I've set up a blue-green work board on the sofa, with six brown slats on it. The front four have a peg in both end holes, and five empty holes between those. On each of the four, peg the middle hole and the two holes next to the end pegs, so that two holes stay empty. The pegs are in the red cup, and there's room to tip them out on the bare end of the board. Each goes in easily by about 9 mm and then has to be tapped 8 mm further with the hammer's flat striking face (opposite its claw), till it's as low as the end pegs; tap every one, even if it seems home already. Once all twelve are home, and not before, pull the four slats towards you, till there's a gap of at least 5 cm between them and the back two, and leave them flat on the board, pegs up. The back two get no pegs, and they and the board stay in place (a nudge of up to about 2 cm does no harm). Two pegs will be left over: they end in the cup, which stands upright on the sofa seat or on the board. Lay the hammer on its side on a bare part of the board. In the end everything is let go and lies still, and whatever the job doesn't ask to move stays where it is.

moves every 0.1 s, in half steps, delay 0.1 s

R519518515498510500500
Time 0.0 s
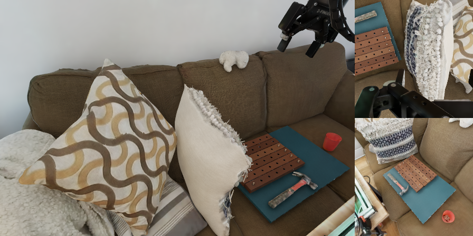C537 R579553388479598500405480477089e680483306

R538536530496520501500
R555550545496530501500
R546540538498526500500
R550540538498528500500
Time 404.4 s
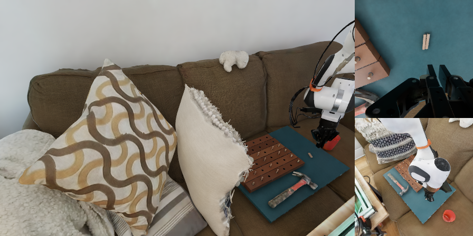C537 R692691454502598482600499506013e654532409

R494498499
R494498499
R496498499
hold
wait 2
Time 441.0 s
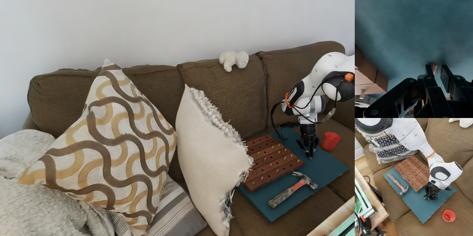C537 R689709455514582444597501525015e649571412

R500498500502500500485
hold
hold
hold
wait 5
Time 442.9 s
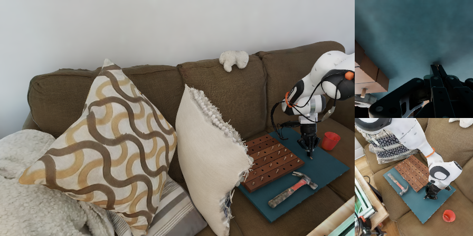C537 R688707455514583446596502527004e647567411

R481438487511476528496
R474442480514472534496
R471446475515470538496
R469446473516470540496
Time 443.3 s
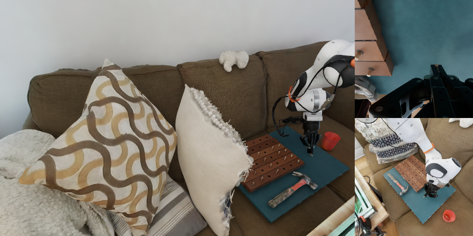C537 R684701453507589455589515543004e645554411

R469446475516470540496
R470444479516470542496
R470444483518470541496
R473444485518470543496
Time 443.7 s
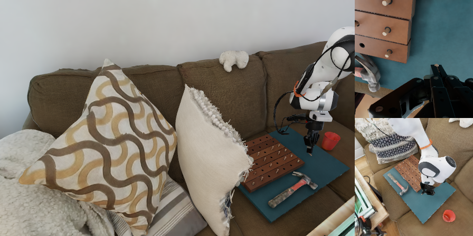C537 R680697450498592461578525557004e646544410

R473446487518470543496
R475450488518470543496
R476456490518470543496
R476462492520470543496
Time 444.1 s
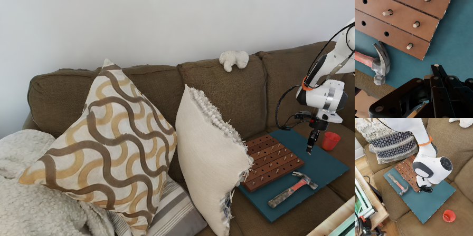C537 R675692447485593468560535572004e653534409

R479470494520470541496
R481476495520470541496
R481482495520470541496
R481484497520470541496
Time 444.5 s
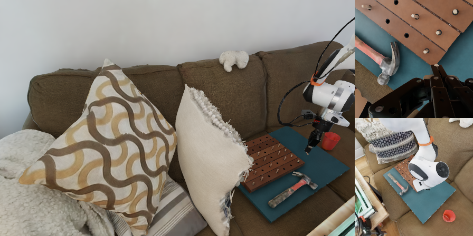C537 R670690443469591473537538585004e664529409

R483486497520470541496
R484488499520470541496
R481488497518470541496
R479486496518470541496
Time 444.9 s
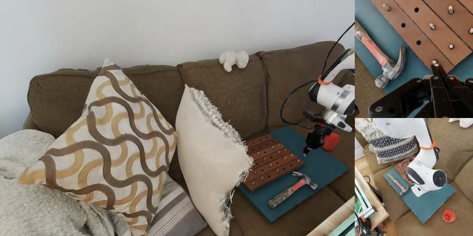C537 R666690441456586475514534593004e672528409

R479488496516470544496
R481490495516470544496
R483494497516470544496
R486500499516470544496
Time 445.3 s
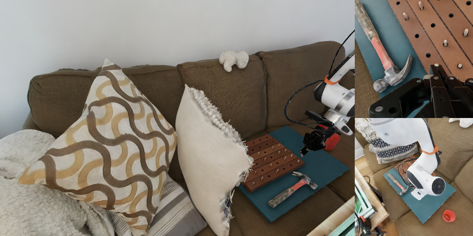C537 R661688438444579474491525596004e680529408

R486506501516470544496
R486510501516468542496
R488518500514468540496
R489526498514468540496
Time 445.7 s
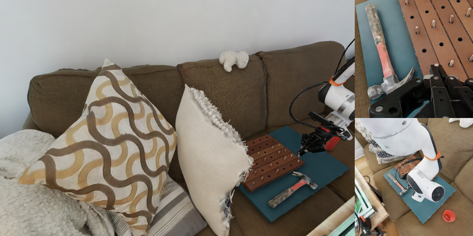C537 R656687436433569471472512595004e686534409

R494536499511470535496
R498544500507476529496
R502544502507480525496
R507540503504484520496
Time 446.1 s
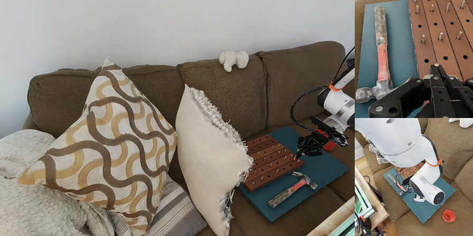C537 R652692434428561467460501592004e689540410

R513534506500490512496
R518530509498494509496
R520522510497496505496
R522518510494498503496
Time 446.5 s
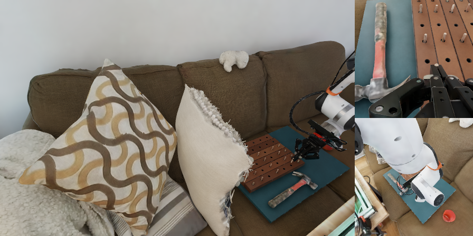C537 R651695434427560467458499591004e690544411

R524516508494498503496
R523516506494498503496
R523516506494498503496
R523516504494498503496
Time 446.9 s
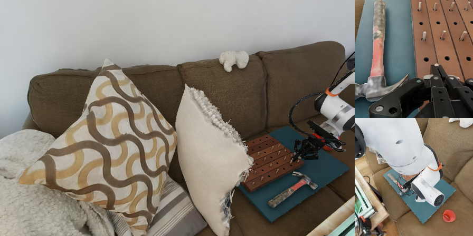C537 R651696434427559467458498591004e690546411

R523514504494498503496
R523514504494498503496
R523514506494498503496
R523512506494496503496
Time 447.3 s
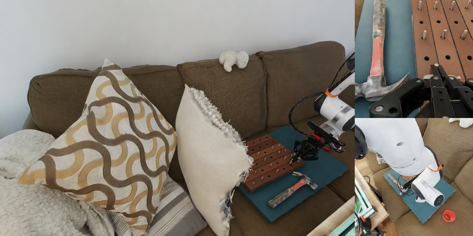C537 R651697434427559467458499591004e691547411

R523512506494496503496
R523512504494498503496
R523512504
R523512504
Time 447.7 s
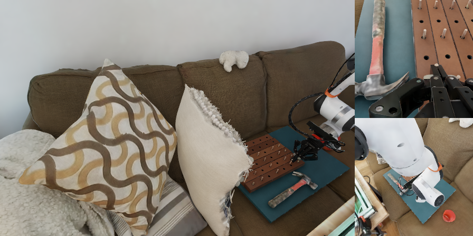C537 R652697434427559466457498590004e691548411

R521512506
R518510507
R509506506
R503502506
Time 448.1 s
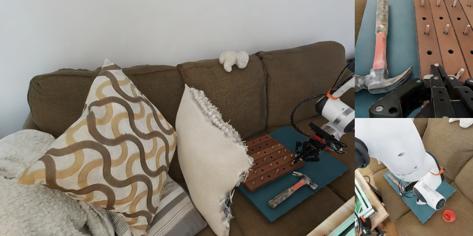C537 R654699435426557465457499590004e693550411

hold
hold
R496498499
R495498497
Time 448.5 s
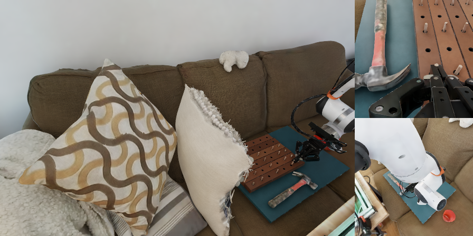C537 R654699435426557465457500590004e693551411

R497498496
hold
hold
R504498497
